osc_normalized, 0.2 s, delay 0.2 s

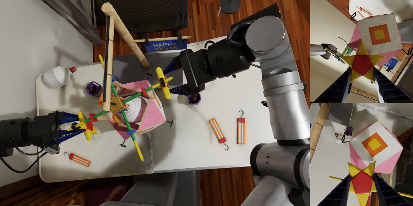R 411 -127 349, -15 82 -55, -93 -30 -20, 49. L 283 138 361, 10 -92 -38, 75 32 -58, 48. Camera 284 -201 903, 11 19 -98, 0 -98 -19

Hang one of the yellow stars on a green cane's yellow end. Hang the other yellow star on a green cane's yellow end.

[-0.018, 0.015, -0.006, -0.023, 0.042, 0.000, 0.18, 0.013, -0.023, 0.000, 0.000, 0.000, 0.000, 0.19]
